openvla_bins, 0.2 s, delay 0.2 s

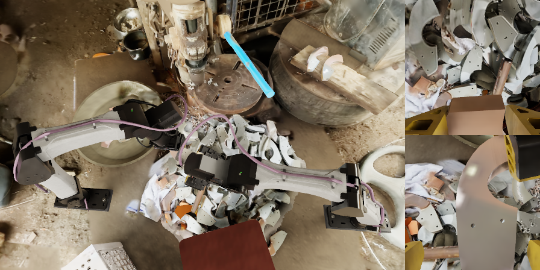R -25 99 741, -46 -3 89, 39 -90 17, 76. L -95 37 791, 34 34 88, 92 7 -38, 40. Camera 1021, -4 -39 -92

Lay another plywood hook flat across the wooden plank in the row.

128 128 128 128 128 128 210 128 128 128 128 128 128 0
